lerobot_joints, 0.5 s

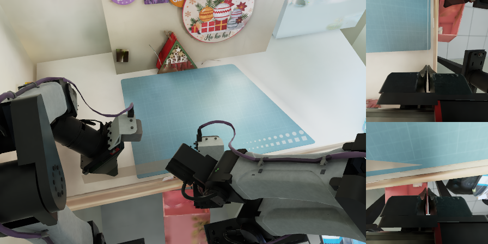R joints 46 60 11 -27 18 52, 110 -93 -40, 38 -5 -92, -14 -99 0, 3. L joints 2 92 49 -61 35 94, 195 107 34, -19 -59 -79, -98 2 22, 2. Camera -120 28 706, 52 -13 -85, -21 -98 2
{"right_j1.pos": 46.3, "right_j2.pos": 60.2, "right_j3.pos": 11.0, "right_j4.pos": -27.1, "right_j5.pos": 18.3, "right_j6.pos": 52.4, "right_grip.pos": 3, "left_j1.pos": 1.5, "left_j2.pos": 92.1, "left_j3.pos": 49.0, "left_j4.pos": -61.5, "left_j5.pos": 35.4, "left_j6.pos": 93.6, "left_grip.pos": 2}

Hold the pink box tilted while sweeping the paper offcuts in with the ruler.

{"right_j1.pos": 46.3, "right_j2.pos": 60.2, "right_j3.pos": 11.0, "right_j4.pos": -27.1, "right_j5.pos": 18.3, "right_j6.pos": 52.4, "right_grip.pos": 0, "left_j1.pos": 5.4, "left_j2.pos": 85.3, "left_j3.pos": 40.6, "left_j4.pos": -58.7, "left_j5.pos": 39.5, "left_j6.pos": 91.6, "left_grip.pos": 0}
